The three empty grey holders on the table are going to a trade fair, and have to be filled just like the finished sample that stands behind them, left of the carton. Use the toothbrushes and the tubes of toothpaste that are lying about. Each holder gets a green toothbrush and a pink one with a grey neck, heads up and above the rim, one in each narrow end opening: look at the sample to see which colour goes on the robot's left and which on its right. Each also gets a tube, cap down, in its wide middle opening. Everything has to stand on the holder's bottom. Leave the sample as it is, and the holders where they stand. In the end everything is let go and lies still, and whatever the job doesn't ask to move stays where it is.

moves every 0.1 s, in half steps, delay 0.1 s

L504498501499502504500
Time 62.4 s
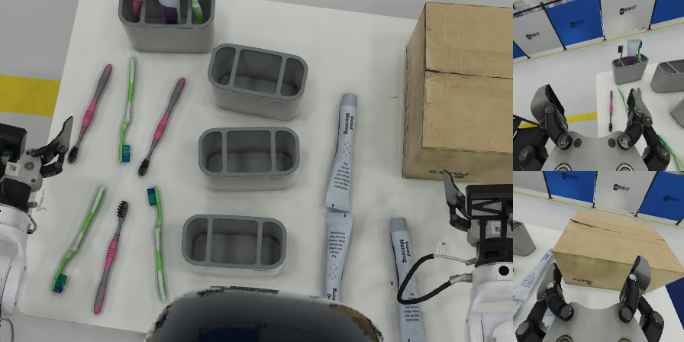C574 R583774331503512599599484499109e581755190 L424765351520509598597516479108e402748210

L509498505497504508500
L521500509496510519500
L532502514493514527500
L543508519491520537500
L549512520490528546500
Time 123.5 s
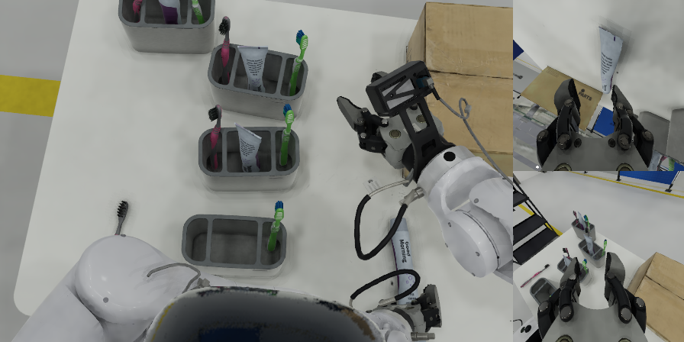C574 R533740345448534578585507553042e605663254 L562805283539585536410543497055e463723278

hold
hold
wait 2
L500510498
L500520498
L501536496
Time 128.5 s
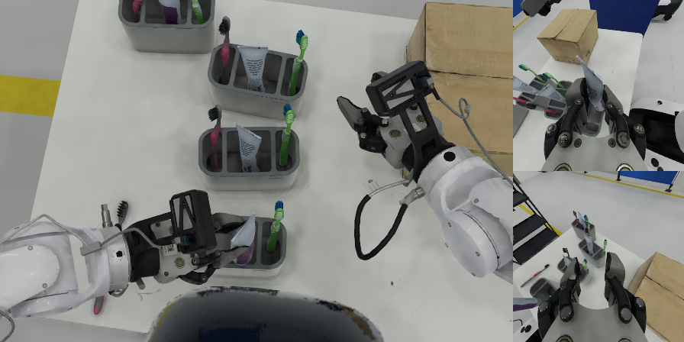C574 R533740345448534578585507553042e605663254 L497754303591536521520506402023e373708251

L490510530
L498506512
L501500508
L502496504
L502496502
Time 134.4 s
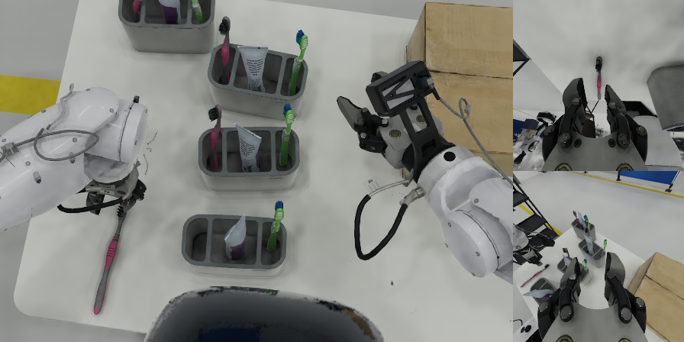C574 R533740345448534578585507553042e605663254 L447808322493598482598503480032e403712281

L499498506
L501496504
L502498502
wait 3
L502508502
L502518502
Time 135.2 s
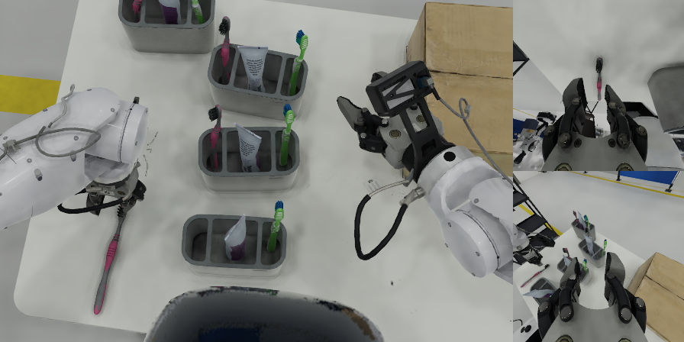C574 R533740345448534578585507553042e605663254 L447808323493598484598504480032e404712282

L500532500
L500544498500498500500
L500544498
L500542498e521512503
L500532498e519506506
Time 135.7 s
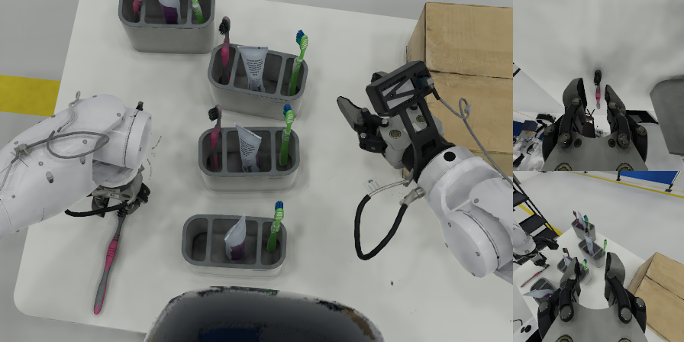C574 R533740345448534578585507553042e605663254 L448817323494598484598503481032e407715282

L496524499
L496514502500498502468
L498508498498498500468
L498504498498500500481
L498502498500500500491
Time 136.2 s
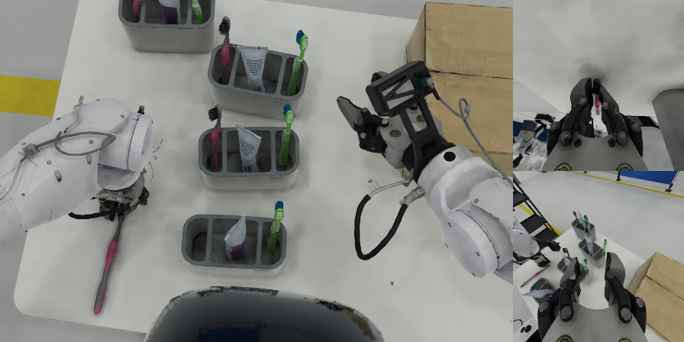C574 R533740345448534578585507553042e605663254 L447820324493598483598504481009e410716282

L500502498500500500492
L500502498500500500492
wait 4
L500492498
L500480498
L504450501
L509426509
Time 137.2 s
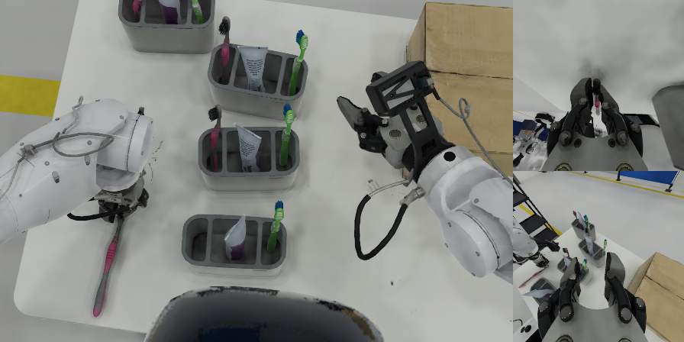C574 R533740345448534578585507553042e605663254 L447816322493598482598504481009e406713282

L520400514511508489492
L528382515519516475492
L532378512528524464492
L535382508533528458492
L534394500535530455492
